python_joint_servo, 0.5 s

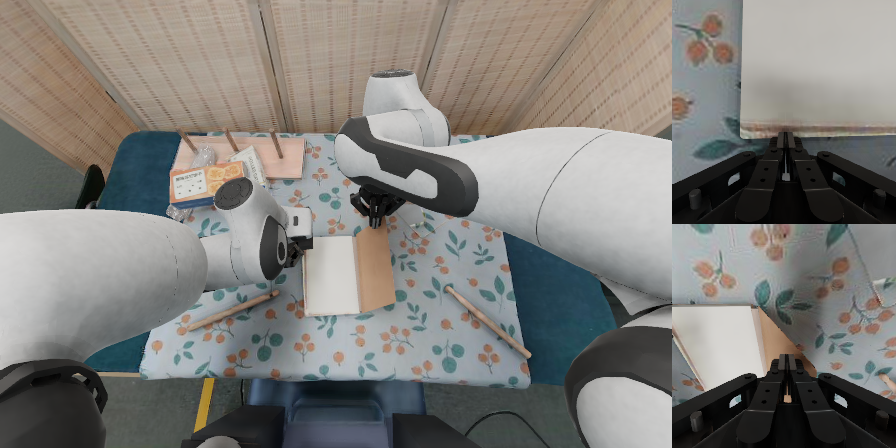R joints -10 35 31 -97 -11 105 -24, 544 -70 123, -39 -1 -92, 6 -100 -1, 1. L joints -1 21 -11 -137 -21 160 47, 491 122 27, 2 -20 -98, -99 -10 0, 1. Camera 254 3 766, 40 3 -92, 5 -100 -1
right.servo_j([-0.171, 0.607, 0.537, -1.695, -0.189, 1.838, -0.425])
right.gripper.move(0.001)
left.servo_j([-0.022, 0.366, -0.200, -2.399, -0.374, 2.798, 0.824])
left.gripper.move(0.001)

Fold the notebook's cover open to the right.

right.servo_j([-0.296, 0.410, 0.521, -2.145, -0.293, 2.411, -0.466])
right.gripper.move(0.000)
left.servo_j([-0.024, 0.434, -0.193, -2.386, -0.371, 2.850, 0.830])
left.gripper.move(0.000)
